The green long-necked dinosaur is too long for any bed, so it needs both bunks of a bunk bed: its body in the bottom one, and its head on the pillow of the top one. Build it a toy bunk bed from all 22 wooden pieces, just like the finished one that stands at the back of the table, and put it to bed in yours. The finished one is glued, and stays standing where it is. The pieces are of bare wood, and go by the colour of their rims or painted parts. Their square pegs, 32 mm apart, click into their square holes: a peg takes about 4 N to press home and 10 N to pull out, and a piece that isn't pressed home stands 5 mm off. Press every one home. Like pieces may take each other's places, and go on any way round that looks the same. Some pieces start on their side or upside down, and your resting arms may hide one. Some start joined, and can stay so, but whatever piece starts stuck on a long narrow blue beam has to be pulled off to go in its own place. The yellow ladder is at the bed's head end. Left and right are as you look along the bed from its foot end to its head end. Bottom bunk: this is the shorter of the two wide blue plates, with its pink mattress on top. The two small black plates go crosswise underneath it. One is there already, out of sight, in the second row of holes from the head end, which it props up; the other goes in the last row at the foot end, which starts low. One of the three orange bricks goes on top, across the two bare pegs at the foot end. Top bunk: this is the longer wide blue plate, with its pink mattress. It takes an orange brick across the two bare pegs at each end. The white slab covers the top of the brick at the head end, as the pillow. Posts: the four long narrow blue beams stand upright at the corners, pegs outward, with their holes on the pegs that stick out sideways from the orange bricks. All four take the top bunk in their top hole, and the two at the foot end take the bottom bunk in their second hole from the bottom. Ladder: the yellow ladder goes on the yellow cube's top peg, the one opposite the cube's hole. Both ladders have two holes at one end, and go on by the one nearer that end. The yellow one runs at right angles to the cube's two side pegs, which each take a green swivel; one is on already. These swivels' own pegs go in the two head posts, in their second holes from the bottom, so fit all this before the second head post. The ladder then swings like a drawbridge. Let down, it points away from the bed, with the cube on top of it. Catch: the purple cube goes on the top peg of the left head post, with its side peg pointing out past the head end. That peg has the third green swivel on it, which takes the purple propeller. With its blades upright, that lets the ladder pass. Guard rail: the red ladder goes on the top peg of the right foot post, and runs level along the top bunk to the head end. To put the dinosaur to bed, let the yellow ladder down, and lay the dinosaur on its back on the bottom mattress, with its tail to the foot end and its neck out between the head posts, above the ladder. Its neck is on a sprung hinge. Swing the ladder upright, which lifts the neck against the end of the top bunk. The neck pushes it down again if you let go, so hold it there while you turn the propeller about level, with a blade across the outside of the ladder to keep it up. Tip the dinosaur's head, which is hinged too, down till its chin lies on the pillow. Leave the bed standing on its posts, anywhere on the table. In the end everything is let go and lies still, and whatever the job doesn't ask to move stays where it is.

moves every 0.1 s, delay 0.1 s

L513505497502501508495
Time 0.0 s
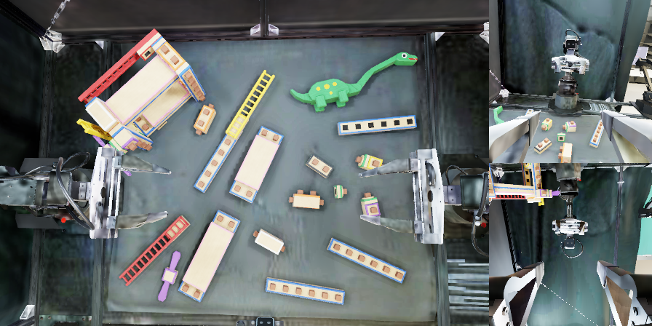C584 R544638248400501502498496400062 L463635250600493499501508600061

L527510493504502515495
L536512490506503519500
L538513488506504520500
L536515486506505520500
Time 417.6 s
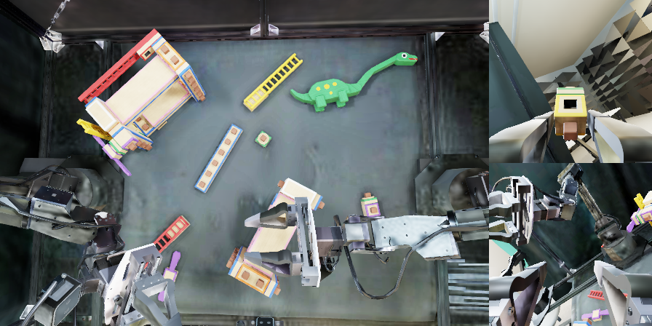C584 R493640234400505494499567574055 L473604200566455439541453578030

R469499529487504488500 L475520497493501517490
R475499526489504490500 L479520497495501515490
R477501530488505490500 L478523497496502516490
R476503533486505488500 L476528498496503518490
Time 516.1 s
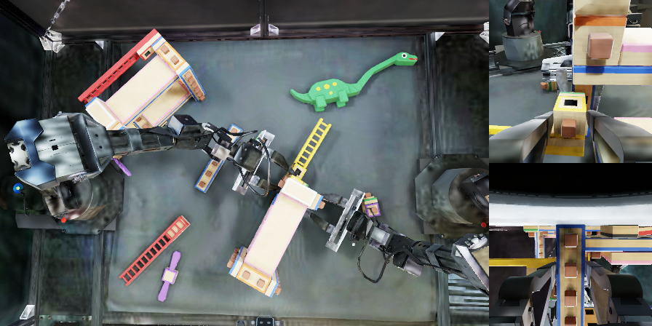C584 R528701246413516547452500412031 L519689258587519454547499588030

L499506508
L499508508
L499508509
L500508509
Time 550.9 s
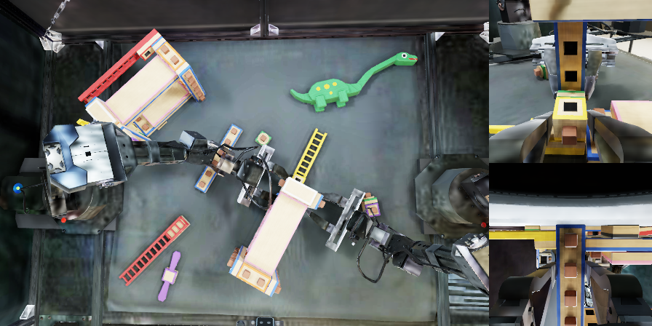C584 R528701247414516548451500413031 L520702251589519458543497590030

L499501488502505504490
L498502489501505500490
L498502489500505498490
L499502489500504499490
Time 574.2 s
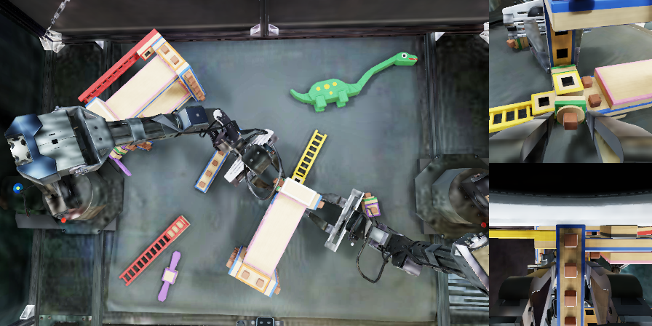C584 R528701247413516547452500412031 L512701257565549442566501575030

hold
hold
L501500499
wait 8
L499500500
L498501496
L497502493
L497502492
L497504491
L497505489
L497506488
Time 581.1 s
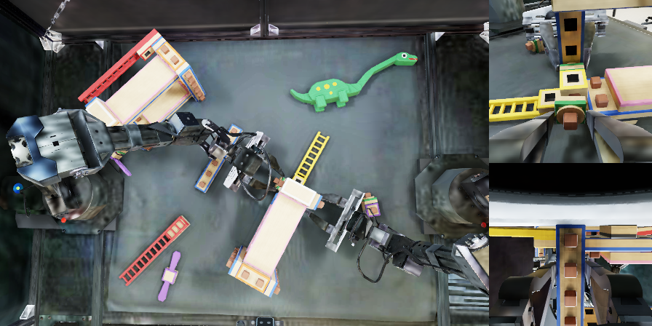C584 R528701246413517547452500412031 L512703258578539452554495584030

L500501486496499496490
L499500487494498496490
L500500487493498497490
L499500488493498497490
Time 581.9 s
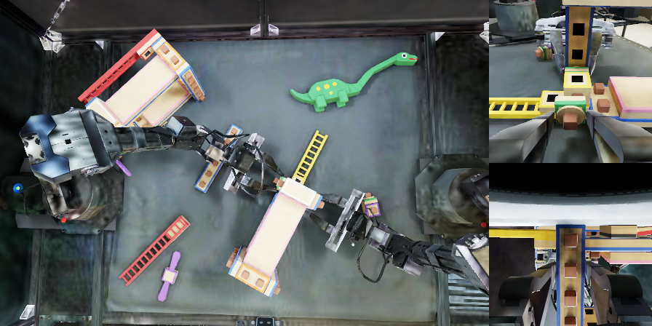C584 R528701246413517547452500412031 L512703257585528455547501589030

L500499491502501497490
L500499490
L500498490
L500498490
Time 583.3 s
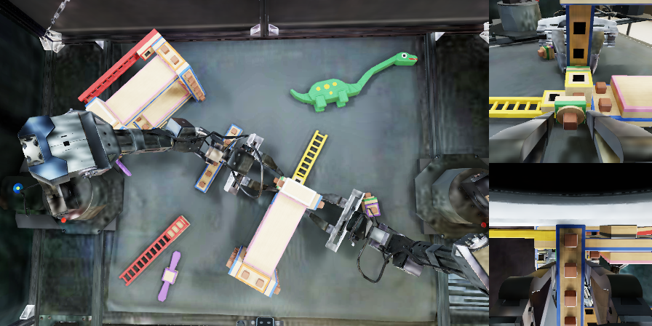C584 R528701246413516547452500412031 L512703258585530458545498589030

L492497497504496506490
L493496495504492507490
L494496494504493506490
L493496494504492507490
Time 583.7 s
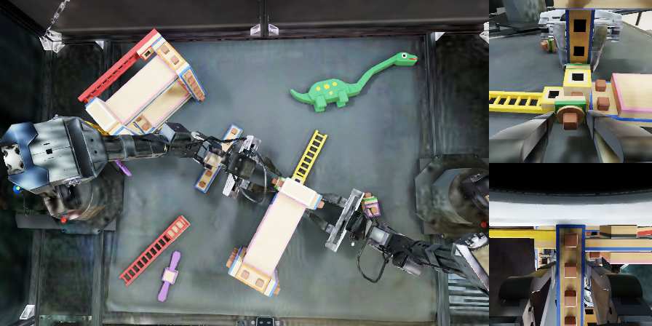C584 R528701246413516547452500412031 L511702256585539465539497592030

L493496496504490508490
L493497495504492506490
L494498497502496503490
L495499500
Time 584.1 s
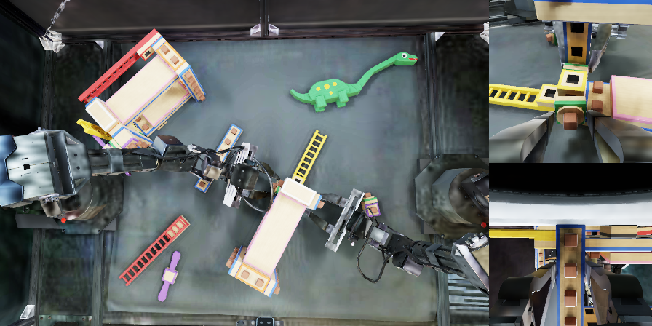C584 R528701246413517547452500412031 L510701254585546474531497595030

L495499502
L495499501
L495499502
L497498501
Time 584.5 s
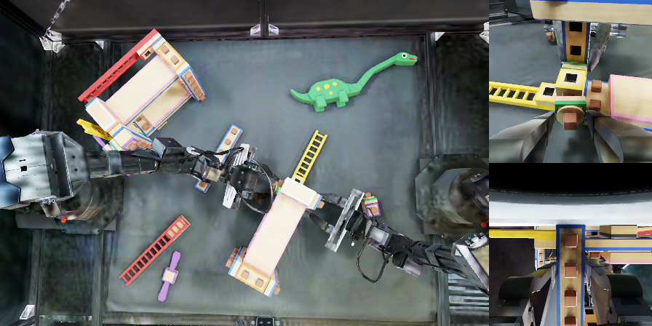C584 R528701246413516547452500412031 L509701254585546475530497595030

L498499502
L499500502
hold
hold
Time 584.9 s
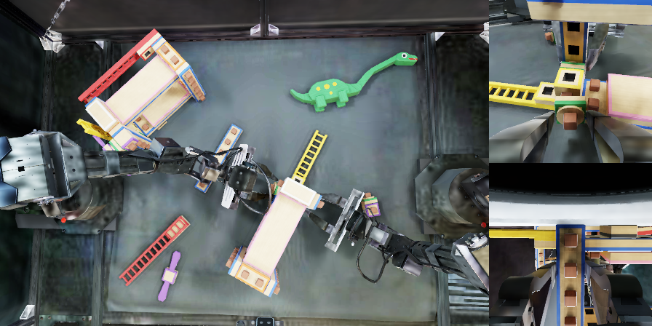C584 R528700246413516547452500412031 L509701254585546475531496595030

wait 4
L501500499
L503500499
L504500498
L505500497
L506502498
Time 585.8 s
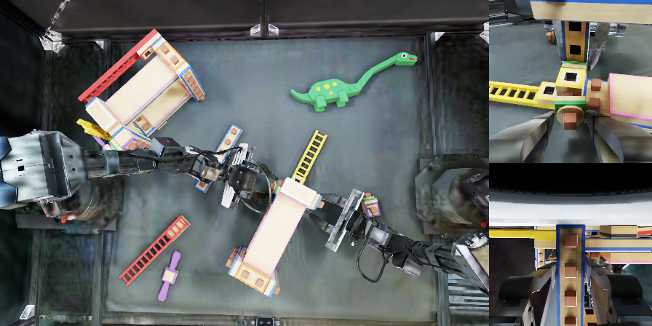C584 R528700246413516547452500412031 L509701255585546475530496595030

L506503500
L506505502
L506506502
L505507503
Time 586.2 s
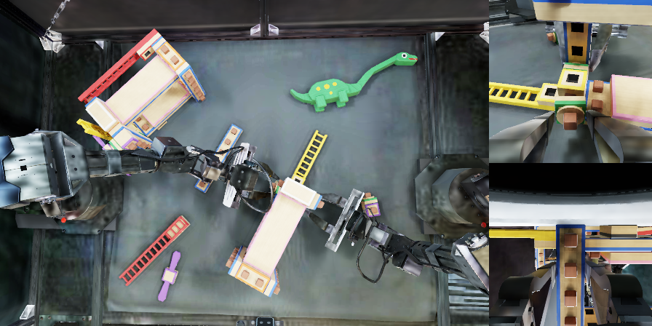C584 R528700246413516547452500412031 L510702255585546475531496595030

L505507504
L504507503
L503506502
L502505502
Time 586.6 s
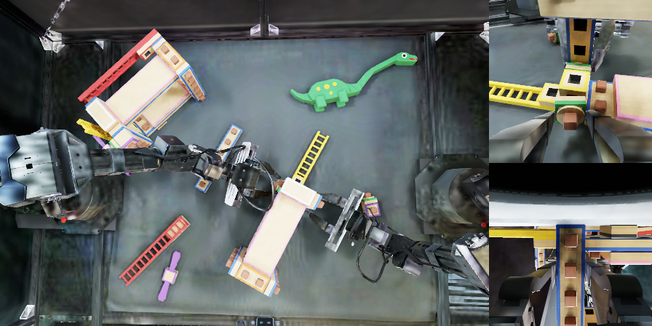C584 R528701246413517547452500412031 L511702256585546474531496595030

L502506502
L502505502
L502505502
L501505502
L501505502
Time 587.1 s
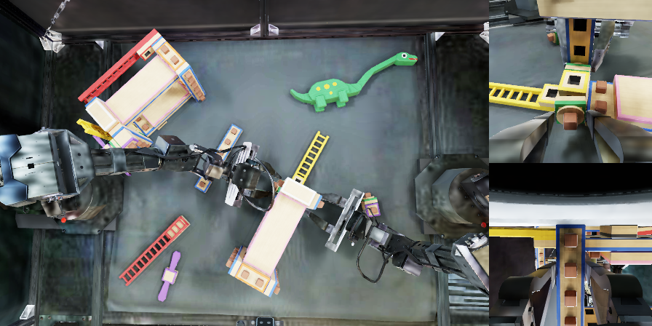C584 R528701247413516547452500412031 L511702256585545474531496595030

L501505502
L502504502498502499490
L502504502496504497490
L502504502495506496490
L503503502495506495490
L503504502496506495490
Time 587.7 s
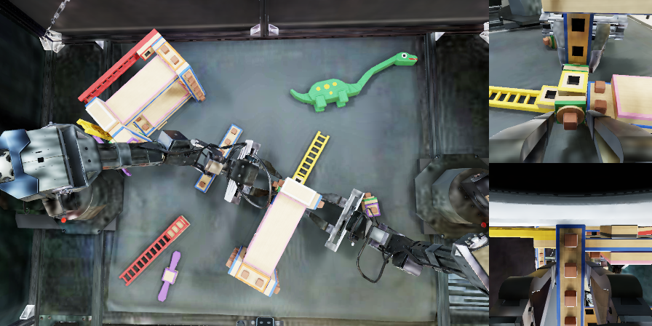C584 R528701247413516547452500412031 L511703256585540467537497593030

L503504502497505495490
L503503501498505495490
L503503501499505495490
L503503501499505495490
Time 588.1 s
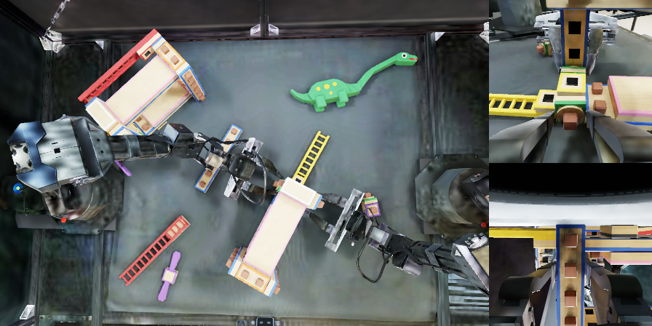C584 R528701247413516547452500412031 L512703256585533460543498590030

L503503501499505495490
L502502501498504497490
L502502501498502498490
L502502500498502499490
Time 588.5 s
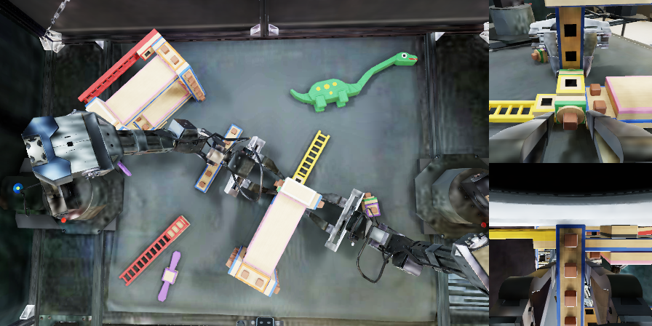C584 R528701247413516547452500412031 L512703256584528454549497587030

L502502500497502499490
L502502500
L501502500
L501502500
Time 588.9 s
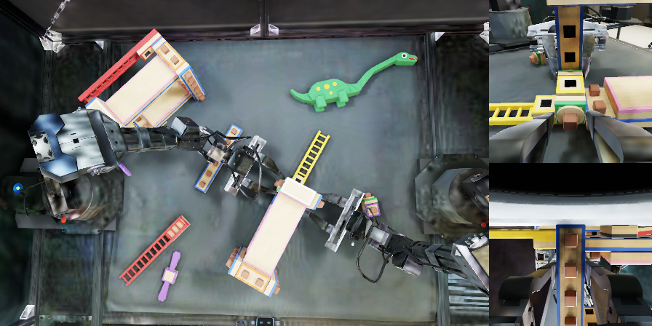C584 R528701247413516547452500412031 L513703256584525451551497586030

L501502500
L501502500
L501502500
L501502500
L501502500
L503501497
L504499494
L505498492
L506496491
L506496489501500502490
L505496487501500503490
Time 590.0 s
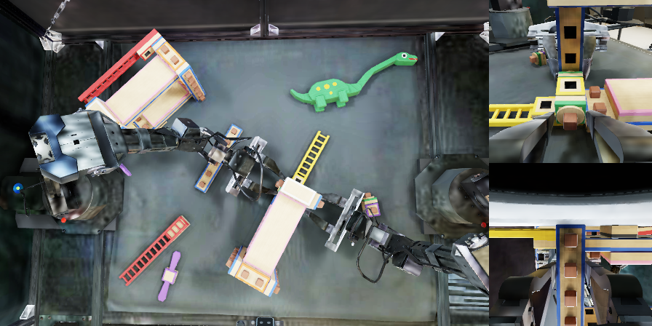C584 R528701247413516547452500412031 L513703255584525452550498587030

L504496488500500500490
L503497488498499497490
L503497488498500498490
L503497489499502500490
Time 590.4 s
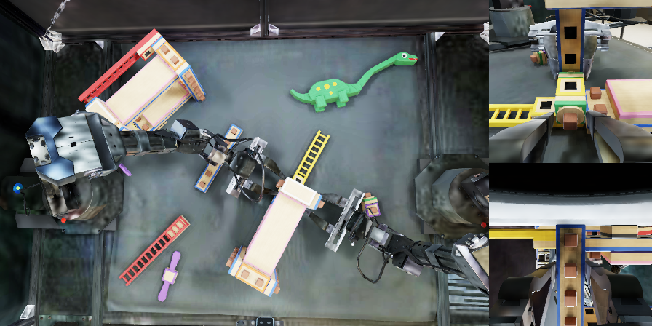C584 R528701247414516548452500412031 L514703255585526454548498588030

L503497488
L504497489
L503498489
L504497489
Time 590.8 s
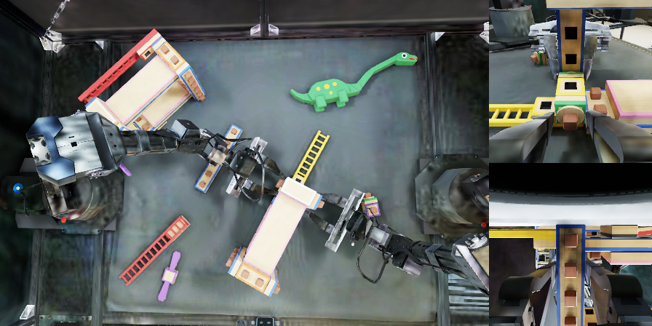C584 R528701247414516548452500412031 L514703255585526454549498587030

L503497489
L503497489
L503497489
L503497489
L504496488
L505496487
L506494486
L506493485
L504494489
L503494491
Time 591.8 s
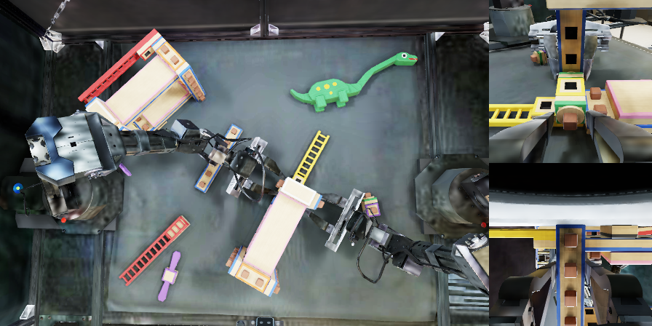C584 R528701247414516548452500412031 L514703255584527454549498587030

L502494494
L500495496
L499496499
L498496501
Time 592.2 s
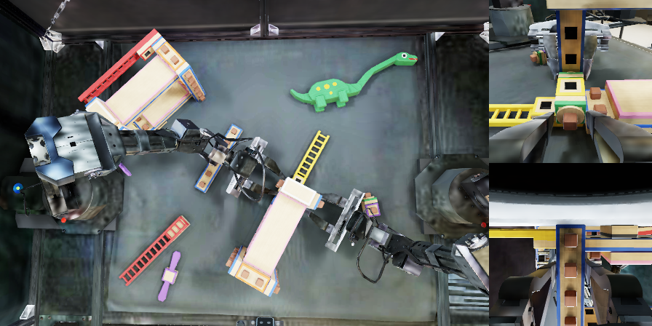C584 R528700247414516547452500412031 L513703255584527453549498587030

L498496500
L499497500
L500496500
L500496501
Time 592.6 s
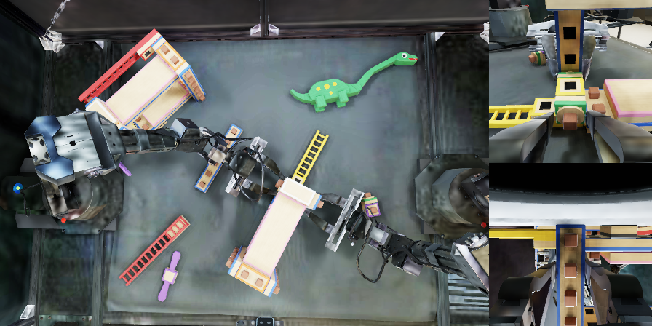C584 R528700247413516547452500412031 L513703255584527452550498587030

L500497501
L500497500
L500497500
L500497501
L500497500
L500497500
L500498500
L500498500
L500498500
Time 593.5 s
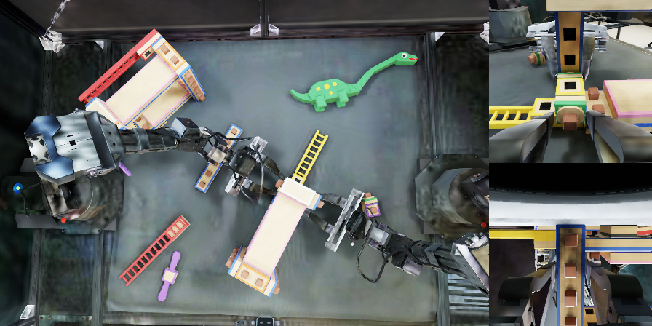C584 R528700247413516547452500412031 L513702255584526452550499586030

L501500498500499500490
L501503497500498500490
L501503496500498500524
L501502497501499500524
L500502497501499501520
L499503496
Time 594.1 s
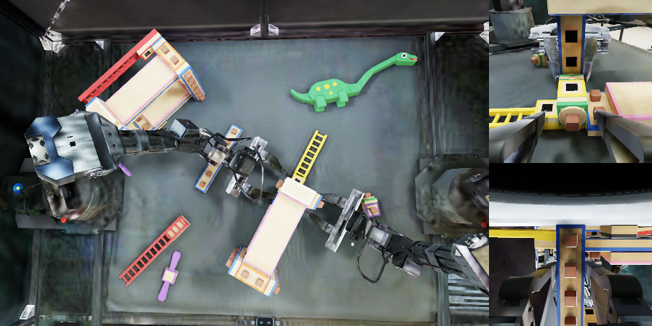C584 R528701247414516547452500412031 L514702255585526453549498587051

L498505496
L498505496
L499504496
L492501502
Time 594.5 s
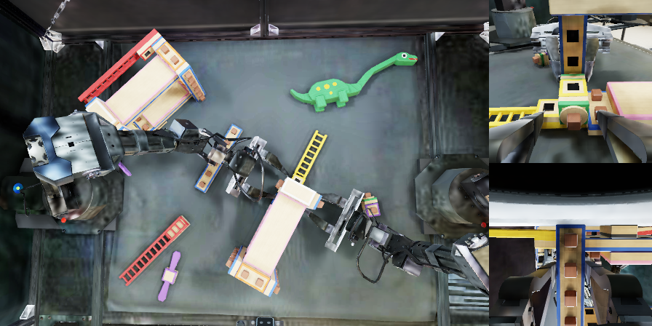C584 R528701247414516547452500412031 L513702255585526454548498588052

L485498507
L476492514
L471489522
L475490531501493502500
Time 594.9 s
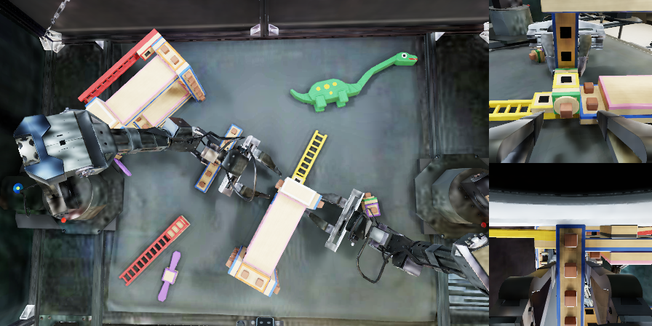C584 R528701247414516547452500412031 L508701257584527453549498587052

L482492537502487505500
L493495538502482507500
L500497538501479509500
L503498536500478509500
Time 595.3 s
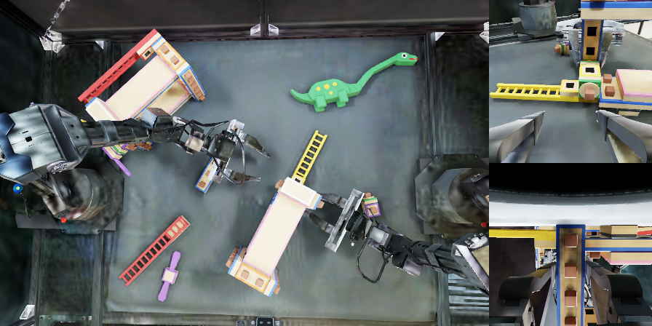C584 R528701247414516547452500412031 L503698269589534470533498594052

L501499535499478509500
L499499533497478509500
L497498531496478509500
L493499529496478510500
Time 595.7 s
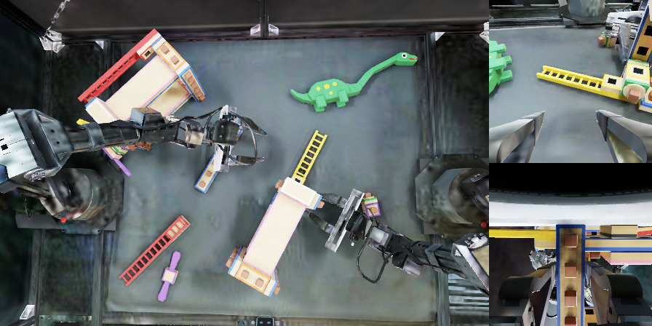C584 R528701247414516547452500412031 L502697281590543494506502600052

L491499527495479510500
L489500525494479509500
L487501523493479509500
L486502520493480510500
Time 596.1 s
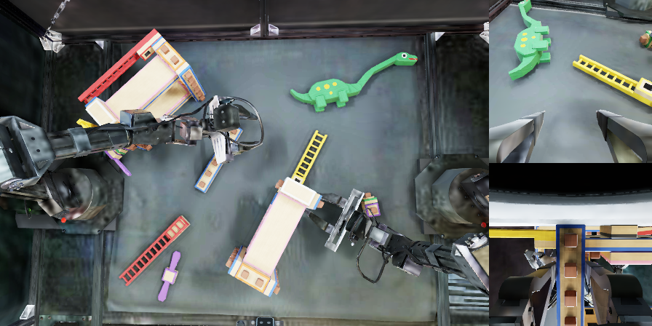C584 R528701247413516547452500412031 L499696289585552511483506598052

L485503519492480511500
L485504516492481511500
L487503514492481511500
L489501510491483511500
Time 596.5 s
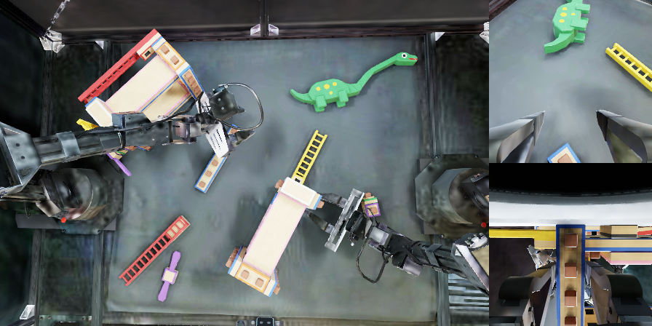C584 R528700247413516547452500412031 L492697295572564525459511591052

L490502508491483512500
L489502504490484513500
L490502501489485513500
L491501496489486514500
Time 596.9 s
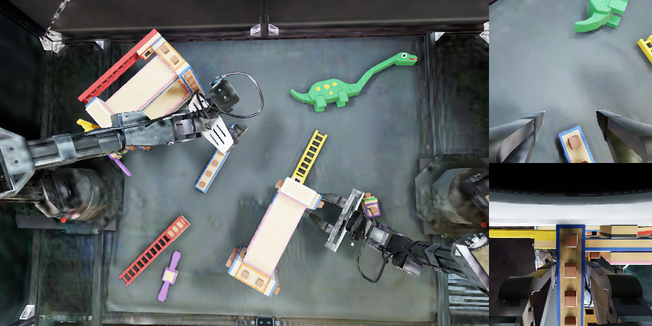C584 R528700247413516547452500412031 L486699296553579529437514576052

L492501493489488515500
L492500488489489516500
L491501486488489516500
L490500481488490517500
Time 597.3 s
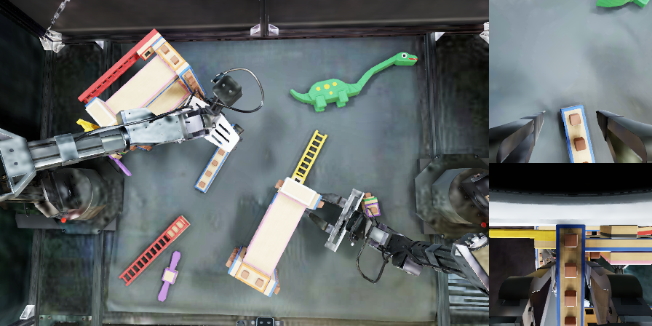C584 R528700247413516547452500412031 L482699292534591524425511565052

L490497479487491517500
L490495477488493517500
L492494480490495514500
L494495482492496512500
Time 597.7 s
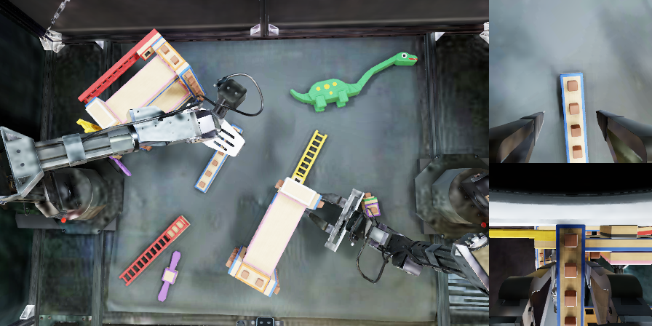C584 R528700247413516547452500412031 L479697285516598513418506557052

L497497489495497508500
L499502492496498506500
L499505494497498505500
L500506494497498505500
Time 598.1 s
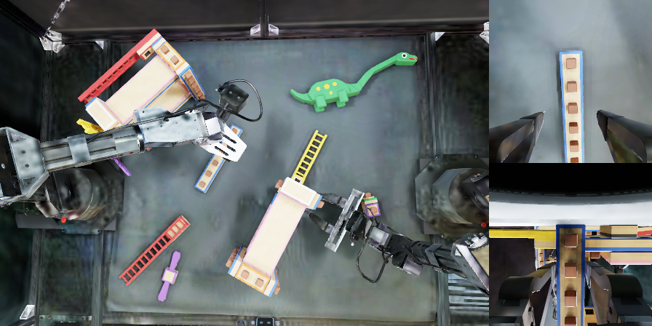C584 R528700247413516547452500412031 L476696280506600505416503555052

L500506494497498504500
L500506495498499504500
L500506495498499504500
L500506496498499504500
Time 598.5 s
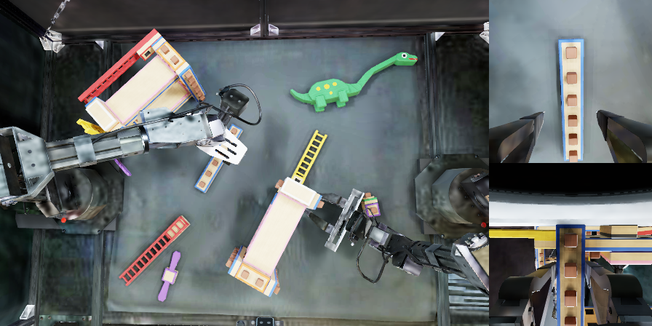C584 R528700247413516547452500412031 L475697277503600502416501554052

L502504499499499503500
L503502501
L503502502
L503502502
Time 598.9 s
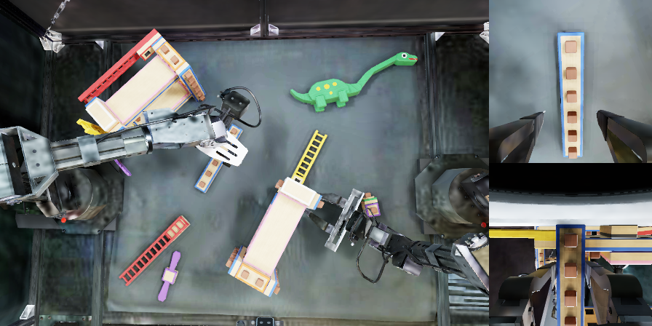C584 R528700247413516547452500412031 L475698276500600500415500553052

L503502502
L502501502
hold
hold
